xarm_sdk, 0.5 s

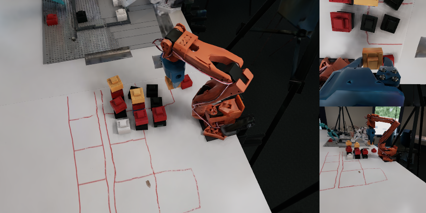R 77 -100 90, -3 0 -100, 4 -100 0, 30. Camera 214 303 658, -13 -50 -85, -97 25 0
arm.set_servo_cartesian([76.8, -99.9, 89.6, -179.9, 1.8, 2.2])
arm.set_gripper_position(225)

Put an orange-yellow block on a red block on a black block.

arm.set_servo_cartesian([124.4, -41.6, 90.1, -181.2, 1.2, -2.4])
arm.set_gripper_position(127)
